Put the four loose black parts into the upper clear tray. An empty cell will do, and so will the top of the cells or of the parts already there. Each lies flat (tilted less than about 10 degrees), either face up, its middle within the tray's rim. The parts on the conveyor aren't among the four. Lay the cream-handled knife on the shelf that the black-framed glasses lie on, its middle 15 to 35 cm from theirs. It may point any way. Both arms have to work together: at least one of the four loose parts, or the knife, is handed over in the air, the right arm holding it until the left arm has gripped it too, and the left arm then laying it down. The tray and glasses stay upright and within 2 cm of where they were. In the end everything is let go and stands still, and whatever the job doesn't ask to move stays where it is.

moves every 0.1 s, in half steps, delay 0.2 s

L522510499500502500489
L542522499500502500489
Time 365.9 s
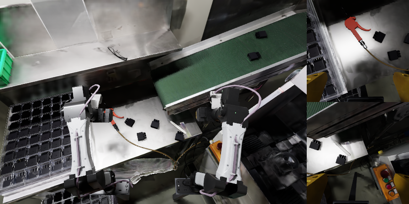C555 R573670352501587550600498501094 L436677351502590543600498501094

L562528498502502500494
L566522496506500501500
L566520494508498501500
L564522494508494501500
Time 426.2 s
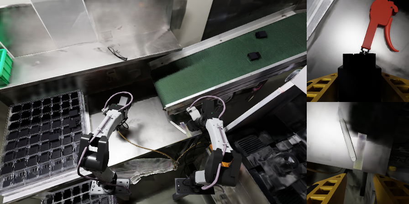C555 R562721363481593532583498556037 L442722363463590523562506578049

R470582504492464499500 L440468473503538496490
R472574500492468499500 L440470473503538496490
R477548497494476501500 L440470473505538495490
R483528492496484502500 L440470475505540495490
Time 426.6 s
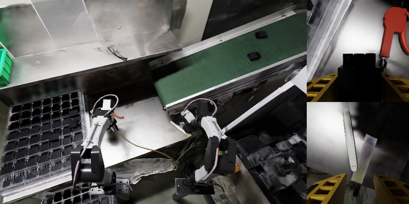C555 R559734366478594525573499568037 L428720358467591525571506571049

R487514494499490504500 L443468477505540495490
R487510494499492504500 L445468479507542495490
R489510493497494504500 L445468481509542495490
R489510493496496502500 L445466483510542497490
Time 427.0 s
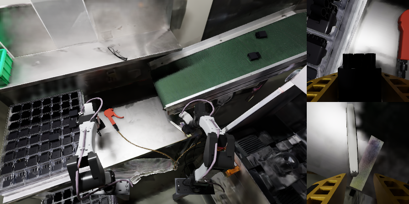C555 R558736366477594524570499572037 L414718352472592527578506562049

R491510493 L446464487512542497490
R493508495 L444460491514544498490
R496504499 L443466497514542498490
L448474503514540498490
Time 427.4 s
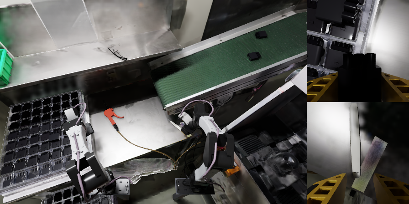C555 R557738365476595522569501573037 L402717345478593529585504552049

L465480509512536498490
L480488515514530500490
L488492520514524500490
L488498520514518500490
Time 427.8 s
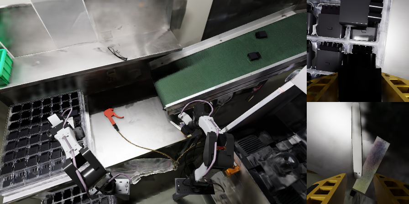C555 R557738365476595522568501573037 L393719341484594531591503541049

L494504517512514498490
L500502514512510497490
L507504511509508495490
L510506513509506495490
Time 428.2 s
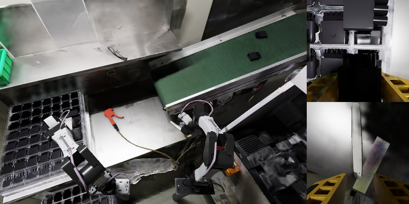C555 R556738365476595522568501573037 L390721342484593534593503536049

L510508513510506497490
L510508513510506497490
L510506513509504495490
L509502511509504495490
